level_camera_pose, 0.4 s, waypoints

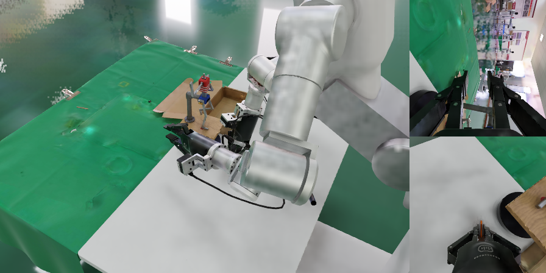R 101 1009 951, -24 96 -13, -47 0 88, 14. L -112 806 888, -63 27 73, -16 -96 22, 30. Camera 1033, 0 68 73, 100 0 0
R525752488476596487453500588014 L472702472437527573484404522030

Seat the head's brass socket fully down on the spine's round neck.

R529739499477596486468506594055
